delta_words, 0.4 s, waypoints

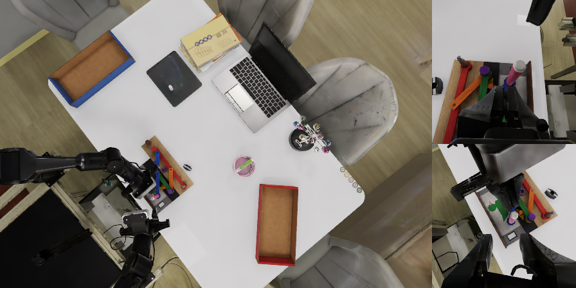R -241 913 -167, -11 85 52, 98 2 18, 35. L -244 976 -88, 39 78 -49, -77 -2 -64, 0. Camera 1063, 0 100 9, 100 0 0

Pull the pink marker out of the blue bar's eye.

R right 12 down 20 away 38 tipaway 2 ccw 2 tipright 2 open 1 L right 4 down 19 away 13 ccw 2 tipright 1
